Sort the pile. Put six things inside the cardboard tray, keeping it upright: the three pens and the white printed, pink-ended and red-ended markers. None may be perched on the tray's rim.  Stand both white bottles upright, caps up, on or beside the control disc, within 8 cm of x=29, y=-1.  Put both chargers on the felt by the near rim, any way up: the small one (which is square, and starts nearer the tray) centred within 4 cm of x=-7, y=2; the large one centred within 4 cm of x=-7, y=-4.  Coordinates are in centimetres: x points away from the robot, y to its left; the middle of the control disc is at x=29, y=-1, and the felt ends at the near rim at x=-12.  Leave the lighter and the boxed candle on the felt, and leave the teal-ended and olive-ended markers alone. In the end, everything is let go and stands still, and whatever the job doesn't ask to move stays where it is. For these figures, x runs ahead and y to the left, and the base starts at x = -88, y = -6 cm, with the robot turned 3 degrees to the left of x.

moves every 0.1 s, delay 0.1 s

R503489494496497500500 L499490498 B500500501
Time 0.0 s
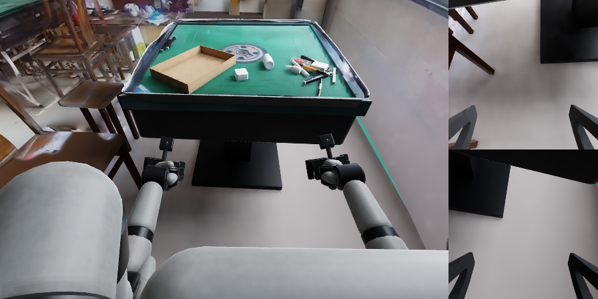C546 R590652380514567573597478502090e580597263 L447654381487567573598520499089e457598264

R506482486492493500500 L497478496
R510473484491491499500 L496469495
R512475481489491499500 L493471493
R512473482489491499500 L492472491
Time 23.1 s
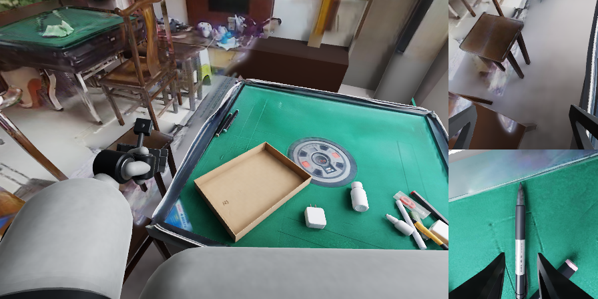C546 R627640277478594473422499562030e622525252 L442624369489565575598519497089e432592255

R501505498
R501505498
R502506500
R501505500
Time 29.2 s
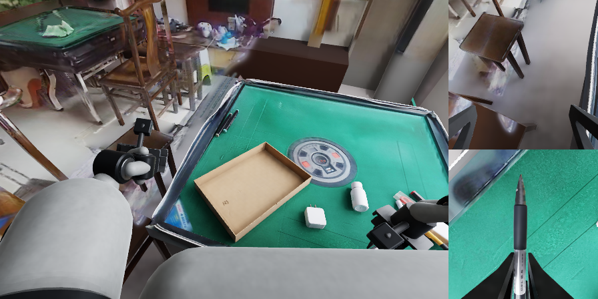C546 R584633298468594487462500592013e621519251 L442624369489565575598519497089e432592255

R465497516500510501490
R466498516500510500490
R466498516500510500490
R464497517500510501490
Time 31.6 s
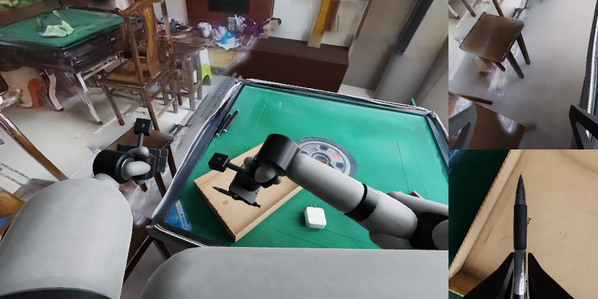C546 R506633336469594517548500588013e583584281 L442624369489565575598519497089e432592255

R489509506500504500490e488502504
R497516505
R498517505
R496512502500501501490
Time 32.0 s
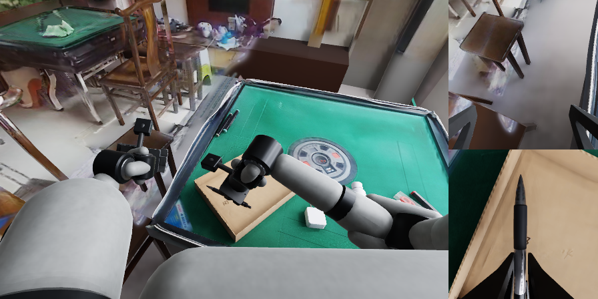C546 R503638338470594518552500586013e577586282 L442624369489565575598519497089e432592255

R498511502
R500510501
R501509502
R500508501
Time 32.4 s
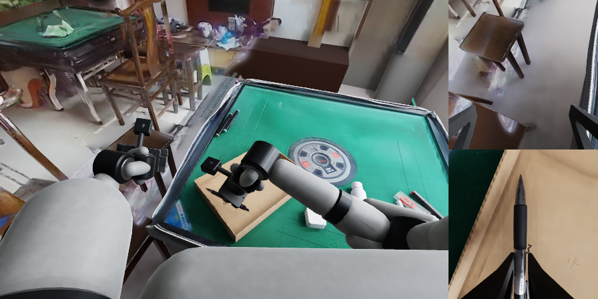C546 R502642338469593518552501585013e577587281 L442624369489565575598519497089e432592255

R501508501
R501507501e500495504
R501506501e501494505
R501503501499500499514
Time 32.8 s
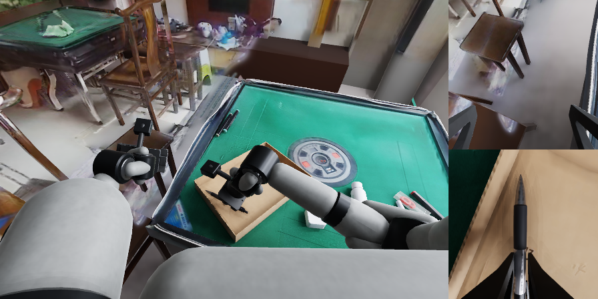C546 R502645338469593518552501585013e577587281 L442624369489565575598519497089e432592255

R502500504500501499512
R501499502500500499510
hold
hold
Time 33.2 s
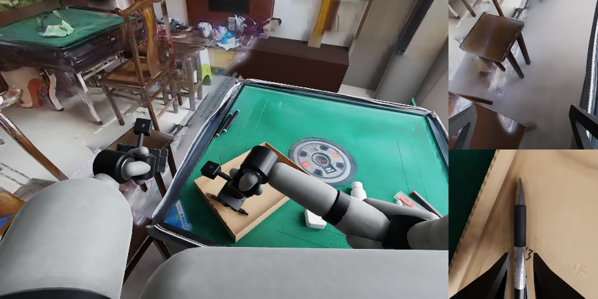C546 R502645338470594518552500585023e577586282 L442624369489565575598519497089e432592255

hold
hold
hold
hold
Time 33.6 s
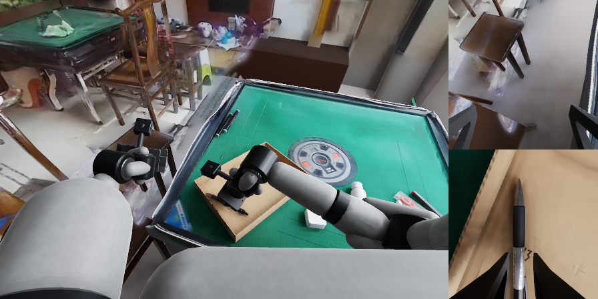C546 R502645339470594518552500585023e577586282 L442624369489565575598519497089e432592255

hold
R500488500
R500477500
R503467500500496500500
R509465502500493500500
R519477500500487498506
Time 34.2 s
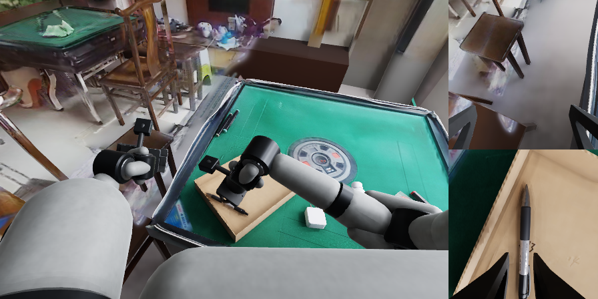C546 R503635338469594516548501588023e580580285 L442624369489565575598519497089e432592255

R524489497500483496506
R527496497499481496507e530442518
R528495501500482496505e524442514
R529495504501482495507
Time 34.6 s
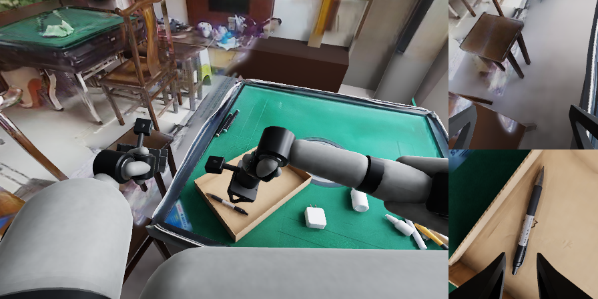C546 R510633334470595505523502597031e590563290 L442624369489565575598519497089e432592255

R528496502502482495505
R527497502502482495506
R528497502501482496500
R527497502502481496506
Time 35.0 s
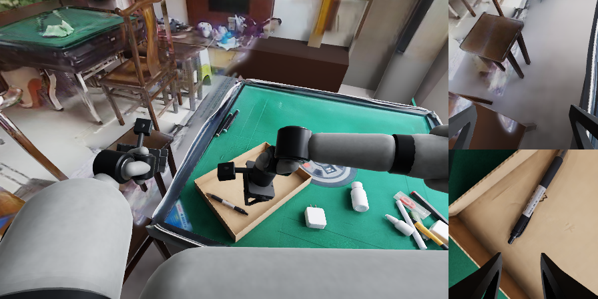C546 R519632332474596498496501600038e596548291 L442624369489565575598519497089e432592255

R527497501502481496500
R526498499502481496506
R527498500502481496505
R527498499502482495507
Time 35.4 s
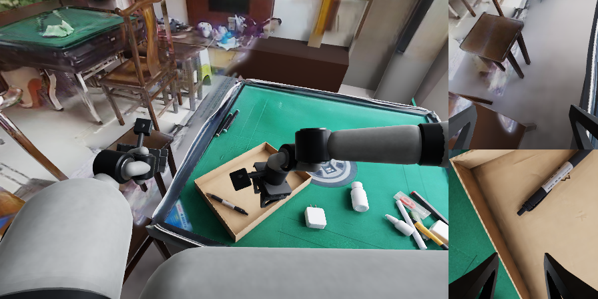C546 R528632331479598493469500595045e599538289 L442624369489565575598519497089e432592255

R527498499503482495500
R526498499503481496506
R526498499502481496500
R527499499503481496506
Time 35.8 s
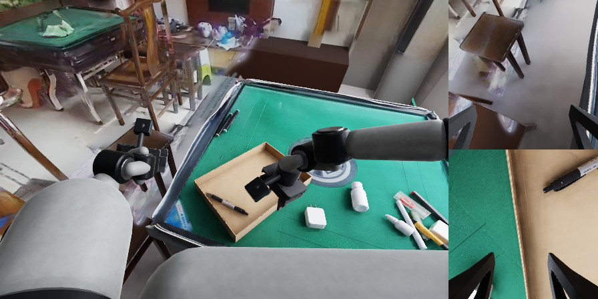C546 R537632329486599491445500583052e602532286 L442624369489565575598519497089e432592255

R526499498503481497500
R527499497503481497506
R528498498503482496500
R527498498503481496506
